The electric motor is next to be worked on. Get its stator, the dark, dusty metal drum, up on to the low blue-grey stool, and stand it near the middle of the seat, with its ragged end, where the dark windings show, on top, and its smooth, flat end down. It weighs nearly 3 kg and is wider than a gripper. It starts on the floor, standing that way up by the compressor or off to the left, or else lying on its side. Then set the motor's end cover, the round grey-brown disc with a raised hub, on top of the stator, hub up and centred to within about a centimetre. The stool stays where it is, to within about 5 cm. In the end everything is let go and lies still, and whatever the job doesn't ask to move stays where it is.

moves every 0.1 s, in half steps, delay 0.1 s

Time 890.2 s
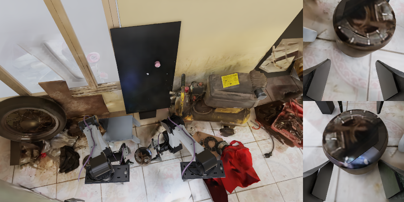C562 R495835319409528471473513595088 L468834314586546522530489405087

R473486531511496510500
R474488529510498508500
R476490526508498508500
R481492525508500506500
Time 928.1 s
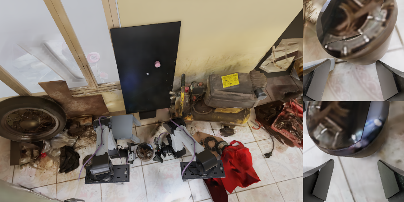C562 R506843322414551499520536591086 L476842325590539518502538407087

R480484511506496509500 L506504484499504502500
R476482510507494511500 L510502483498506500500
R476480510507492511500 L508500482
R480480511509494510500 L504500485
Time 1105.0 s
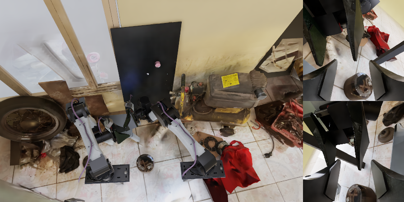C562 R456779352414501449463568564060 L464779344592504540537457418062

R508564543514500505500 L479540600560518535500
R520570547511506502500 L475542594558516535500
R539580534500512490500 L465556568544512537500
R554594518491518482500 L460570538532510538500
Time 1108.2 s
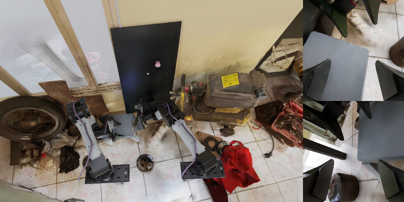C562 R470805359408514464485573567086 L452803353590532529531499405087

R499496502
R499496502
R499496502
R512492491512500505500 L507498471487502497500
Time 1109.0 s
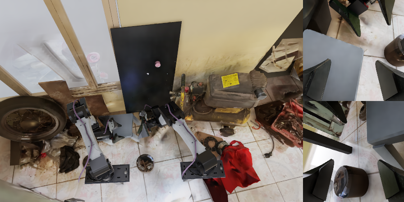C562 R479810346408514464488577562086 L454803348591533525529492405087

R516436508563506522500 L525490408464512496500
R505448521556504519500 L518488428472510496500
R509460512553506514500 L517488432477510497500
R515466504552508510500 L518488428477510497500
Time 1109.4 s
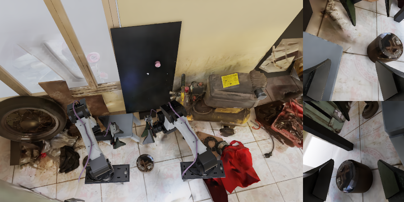C562 R486805338406513468484566574086 L457803338592536517525479406087

R516466500549508507500 L519486427477510497500
R518482498548510503500 L525492424479514497500
R516498500549510500500 L529498423479516499500
R515502503549510498500 L531502423481516498500
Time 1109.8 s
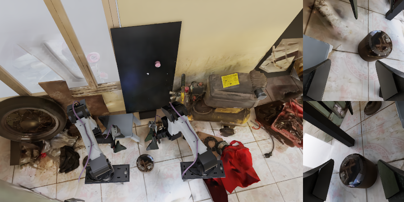C562 R492804328406516471485558580086 L459803330592538511522472407087

R521516495541510492500 L536514417485518499500
R526532488536510489500 L540526420492520502500
R525540486530508487500 L538534429499520504500
R532552472523508484500 L536542436504520507500
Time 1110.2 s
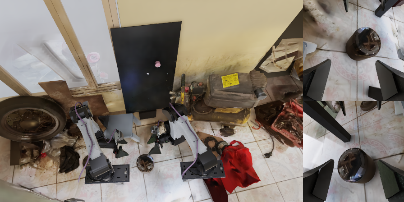C562 R496806323406523475489549587086 L464807319593538502516465408087

R540558460518508479500 L531546441508520508500
R539558458513508478500 L526546446510518508500
R539558456511506477500 L524552447514518509500
R537560458509506477500 L523556449516516508500
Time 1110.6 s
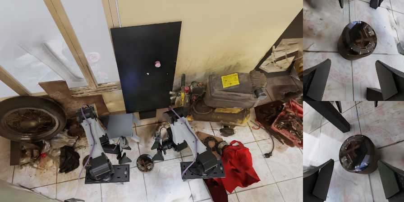C562 R502813315407530477494549587086 L469813312592540497510468406087

R536556460507504478500 L522554454518516508500
R529566466507504478500 L520564462527514510500
R521570476509502479500 L517570475533512510500
R510562491513500485500 L509558487531510509500
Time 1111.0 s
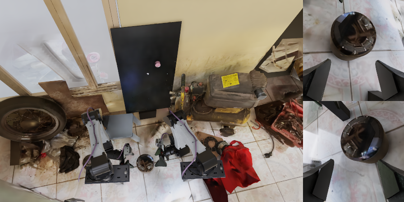C562 R508823306411539478502552585086 L473824304590544495505477403087

R499560504514498488500 L506552501533508509500
R492554516514498490500 L501548520537506508500
R490554517514498490500 L500548525539504507500
R494548508510498489500 L501540522534504504500
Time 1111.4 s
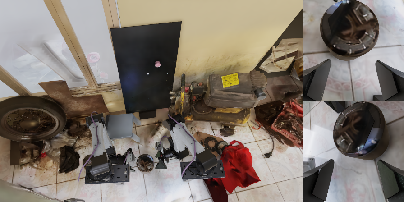C562 R507830306412542479502548588086 L474832301588548498503490401087

R495542505506500490500 L503528522530504503500
R497536505504500491500 L502520526527504502500
R495532505502502491500 L503514528525502500500
R497530505502502491500 L502512526522502499500
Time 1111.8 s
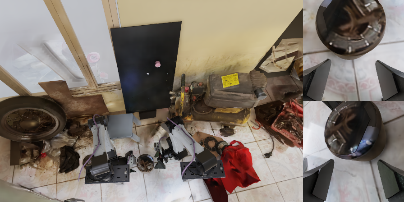C562 R506834307412543479501545589086 L474836302586550502502499400087

R497532503500502490500 L503512522520502499500
R497532503502500489500 L505510519520502497500
R499528502500500490500 L505506519518502498500
R500522500500500492500 L504502517516500496500
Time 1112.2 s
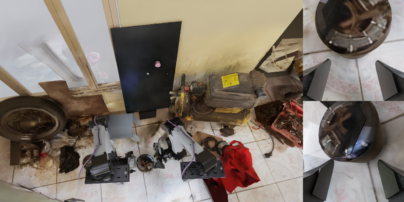C562 R505837308412544479501545589086 L475839302586551504502505400087

R503518497500502492500 L505498519512500497500
R505516495500502492500 L504496517509502496500
R503514497500502492500 L504494516507502496500
R500512502502502491500 L503494514507500496500
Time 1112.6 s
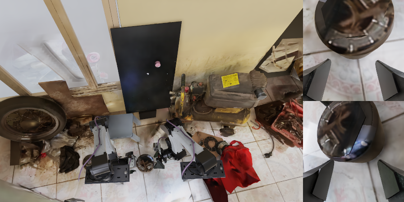C562 R505838307413544479502546589086 L475839303586551506502508400087

R501510504502500493500 L503494512505500497500
R501508504 L502496510
R501504504 L502498508
L499498506
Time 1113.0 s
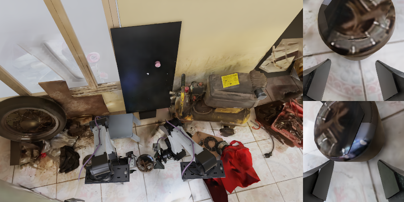C562 R505839307414547480504545589086 L475839303587549506502509400087

L498500507
L497500505
L497500505
L497500505
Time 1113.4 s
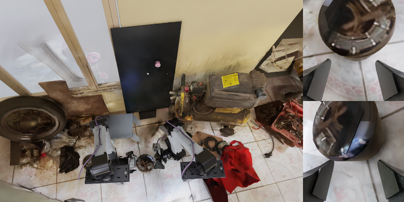C562 R505839307414547480504546589086 L475839304587549506502510400087

R497498503 L497500505
R499498502 L499500504
R499498502 L499500504
R497498503 L499500504
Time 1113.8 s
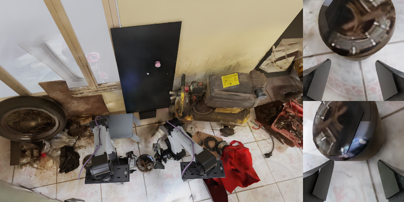C562 R506839307414547480504545589086 L475839304587549506502510400087

R499498502 L499500504
R499498502 L499500504
R499498502 L499500504
R497498503 L499500504
R499498502
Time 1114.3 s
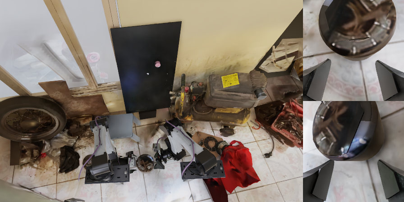C562 R506839307414547480504545589086 L475839304587549507502510401087

R497498503
R497498503
R493498498496500501500 L506500499
R490500492 L513502495500500502500
R486502491494500501500 L522498490
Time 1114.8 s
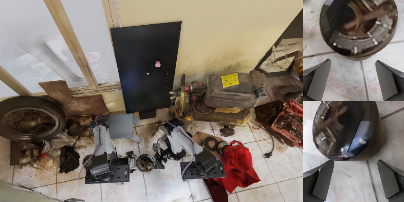C562 R505839307414547479503545589086 L475839305586550507501512401087

R484504492492502502500 L529494483
R483506506495504503500 L524492480496496493500
R483506516499504504500 L517494484497494488500
R484504527500502508500 L510500491498492484500
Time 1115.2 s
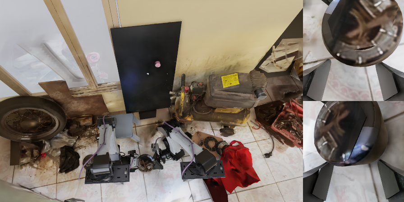C562 R503840306415547477503549587087 L478839306586551506499513401087

R481502540502502510500 L509502502501492479500
R479500550505502513500 L507502513503494477500
R478496563510502514500 L505500521508496475500
R476496572512504516500 L504500532513496478500
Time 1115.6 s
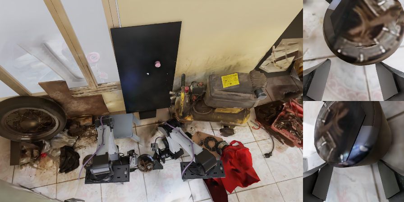C562 R503841306415544473501554584087 L478840307588547507504508400087

R473494576512504518500 L501500539518496479500
R472494581512502518500 L502498541521496483500
R470492579512502518500 L500498541521496483500
R473492568514500515500 L503498530520496487500
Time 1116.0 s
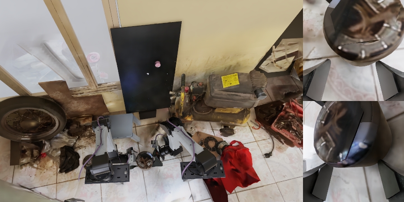C562 R501842312412540473499555583087 L477841312590542511507511401087

R474490564514500515500 L502498526518496488500
R477490559512500514500 L503498522516496488500
R477490559512502514500 L504498524516496488500
R477490557512502514500 L503498522516496490500
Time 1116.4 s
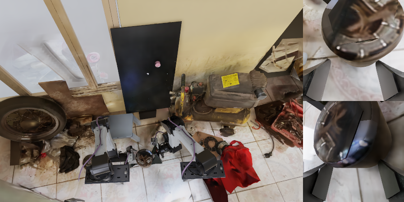C562 R500842315411537472497555583087 L476841315591540513509512401087

R477490557512500514500 L503498522518498489500
R479490557512500516500 L501500522518498491500
R477490559512500516500 L502502524518498491500
R478488553512500516500 L503500520518498491500
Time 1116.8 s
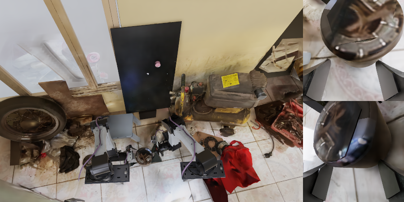C562 R500842318411535472496556583088 L475842317591539514509513401087

R480488546513500513500 L505500513517498492500
R482488537513500513500 L506498507515498492500
R485490532511500512500 L507498504513498493500
R485490532511500512500 L507498504513498493500
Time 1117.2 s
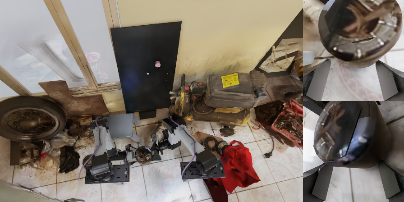C562 R499842320410535472496556583088 L475842318591539515510515402087

R485490532511500512500 L505498505513498493500
R485490530511500510500 L505498505513498493500
R486490528511500510500 L507498502511500493500
R486490526511500510500 L506498501511500493500
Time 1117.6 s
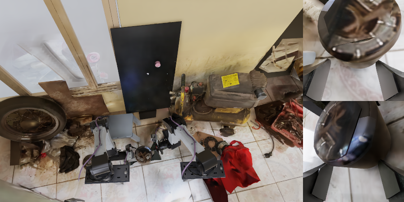C562 R499842320410534472495556583088 L475842319591538516510516402087

R486490526511500510500 L507498502511500493500
R488490526510500508500 L506498501509500494500
R487490524510500508500 L506498501509500494500
R489492521510500508500 L506498501507500494500
R489492521510500508500 L504498501505500497500
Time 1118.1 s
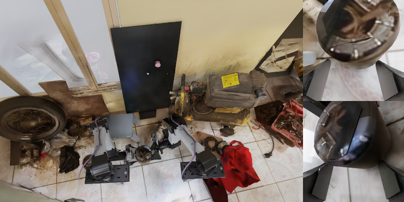C562 R499842321410533473495555583088 L475842319592537517511518402087

R488492519510500506500 L504498501
R490492519510500506500 L504498499
R490492517508500506500 L504498499
R491494514505500505500 L503498497
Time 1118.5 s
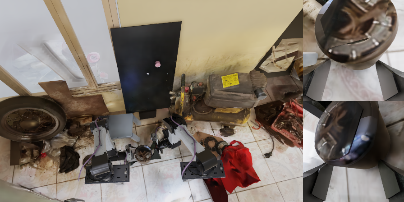C562 R498841322409532474494553585088 L475842319592536518511520403087

R493494512505500503500 L503498497
R494496510 L503498495
R498496507 L503500495
R497498505 L503500495
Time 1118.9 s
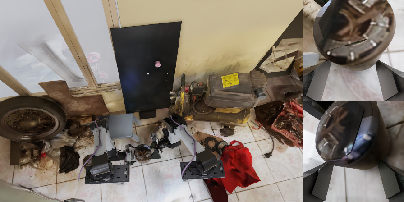C562 R498841323409532474494552585088 L475842320592535518511521403087

R497498505 L503500495
R497498505 L502500493
R497498505 L503500495
R497498505 L503500495
R497498505 L503500495
R497498505 L501500496
R497498505 L501500496
R497498505 L503500495
R497498505 L503500495
R499498504501500504500 L504500493500498498500
R501496506499498506500 L506500490501496498500
R501496506499498506500 L506500490
L504498493
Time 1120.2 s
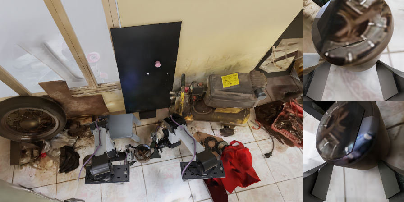C562 R497840325408530474492551586088 L476842320592534520512524404087

R502500493 L502498491
R504502491 L503498489
R503502489 L503498487
R503502489 L503498489
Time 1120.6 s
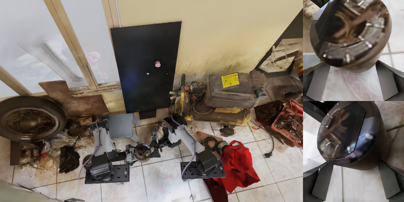C562 R497840325408529474491550586088 L476842320592534521513524404087

R505502488 L503498487
R505502488 L503498489
R505502488 L503500487
R503502489 L503500489
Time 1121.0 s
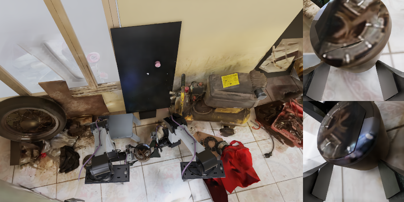C562 R497840325408529474491550586088 L476842320592534521513524404087

R503502489 L503500489
R503502489 L503500489
R504502491 L503500489
R504502491 L503500489
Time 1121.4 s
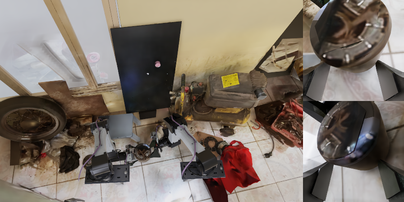C562 R497840325408529474491550586088 L476842320592534521513524404087

R502502489496498499500 L506498490494502499500
R498504490493496498500 L510496489492502500500
R495502489491496498500 L512494491493504498500
R492500485491496498500 L517492492497506497500
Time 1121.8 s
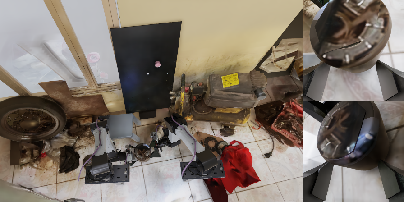C562 R497840325408528473490551586088 L476842320591535522513524404087

R489498482491494498500 L519490493501508494500
R485496479489494498500 L523486494502510491500
R485496479489492498500 L523486494504510491500
R482496478489492498500 L525484494504512491500
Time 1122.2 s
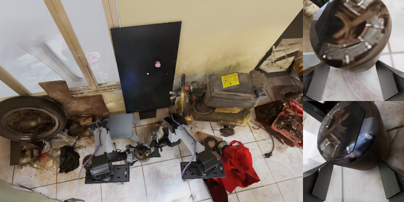C562 R497840325408528473490551586088 L476842320591535522513524404087

R482496478489492498491 L525484494504512491491
R482494478490492500491 L525484494503512489491
R482496478489492498491 L525484494503512489491
R486494477487492499482 L525484494503510489490
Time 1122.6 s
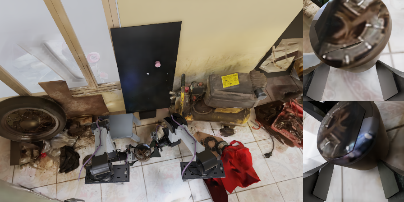C562 R498840325408528473491551586084 L476842320591536521512525404087

R484494477487492499482 L523484494503510489490
R484492477487492499482 L523484494503510489490
R500500500500500500485 L500500500500500500490
R500500500500500500492 L500500500500500500482
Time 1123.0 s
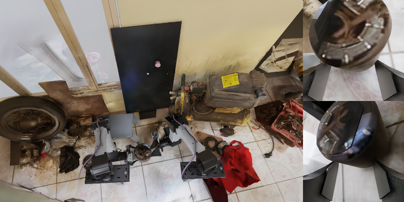C562 R499841325408529474492552585066 L476842320591536521512524404084

L500500500500500500482
R497500503 L498498500502500500482
R497500503 L496496501504504499487
R494500501 L498496500504504499488
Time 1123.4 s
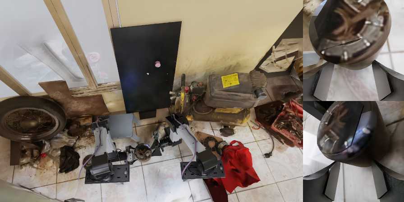C562 R500841325408529474493553584061 L475842320590537522514523404072

R494500501 L499496502503504497491
R494500501 L500496502501504498493
R494500501 L502496501501504498494
R494500501 L502496501500504498494
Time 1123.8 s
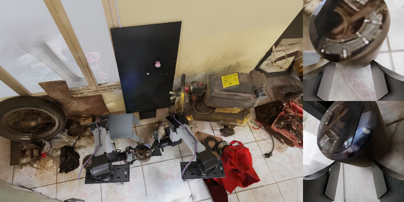C562 R500841325408529474493553584061 L475842320590537522513524404067

R495500503 L502496501500504498504
R495500503504500501526 L502496501500504498521
R495500503504500501526 L502496501500504498521
R498500499502500500516 L500498502500502498515
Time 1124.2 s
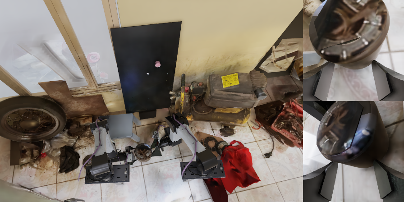C562 R499840326408528474492552585078 L476842320591536521513525404079

R504502493 L494502508
R505502495 L496502507
R505502495 L496500507
R507502494 L495502505
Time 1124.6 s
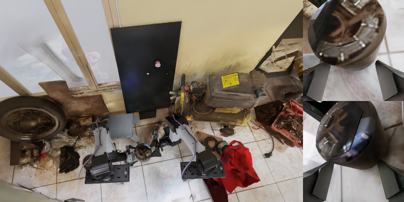C562 R499840326408528474491551586086 L476842319591535520512525404087

R509502496 L495502503496498499500
R511502495499498496500 L495502503495498497500
R512500497 L494504501
R510500500 L494504501
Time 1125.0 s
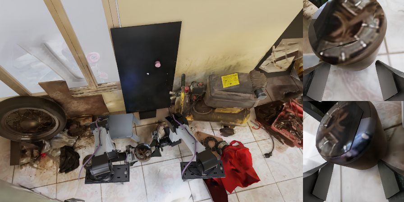C562 R499840326408528474490549587086 L476841319592534520512522403087

R508500500 L494504501
R507498502 L494504501
R507498502 L496504501
R506498501495500497500 L497504503
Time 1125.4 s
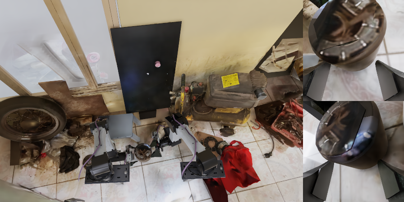C562 R499841326408528473490548587086 L476841319592533519512522403087

R505496503 L497504503
R503496505 L497504503
R503496505 L497504503
R503498503 L497504503
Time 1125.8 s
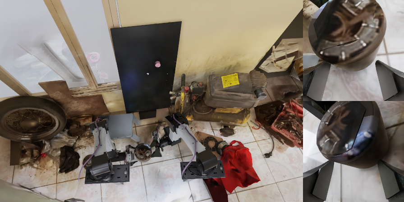C562 R499840326408529473490549587086 L476841319592533519512522403087

L497504503
R501502496 L497504503
L497504503
L498504500
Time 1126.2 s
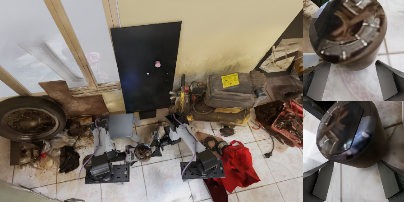C562 R499840327408529473490550586086 L476841319592534520513522403087

hold
hold
hold
hold
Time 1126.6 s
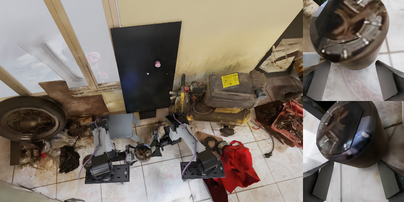C562 R499840327408529473490550586086 L475842320592535520513523403087

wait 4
R497502497 L503500497
R495502495 L508500498498502499500
R493502496500502498500 L510500500
R491502496 L512498499
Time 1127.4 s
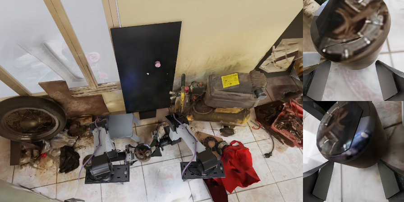C562 R499840327408529473491551586086 L475842320592535520513523403087

R492504494 L510498498
R495506495 L507498496
R497508497 L505498497
R497508497 L507498494
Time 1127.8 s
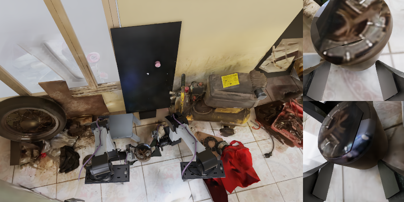C562 R499839326408528474492552585086 L476842321592535520513522403087

R497508497 L507498494
R499508496 L506498492
R501508496 L504498493
R501508498 L503498495
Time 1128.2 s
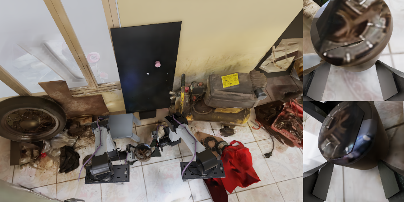C562 R498839326408528473492552585086 L476842321592535520512522403087

R501508498 L503498495
R501506498 L503498495
R501504498 L503498495
L503498495
